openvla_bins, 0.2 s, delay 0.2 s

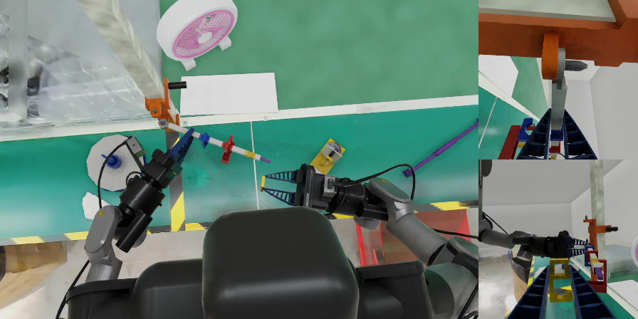R 69 57 957, -96 -17 -20, 13 -97 22, 26. L -117 -61 989, 57 -81 15, -7 -22 -97, 14. Camera 1147, 0 -17 -99

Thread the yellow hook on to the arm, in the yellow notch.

135 118 132 131 130 142 0 128 128 128 128 128 128 0
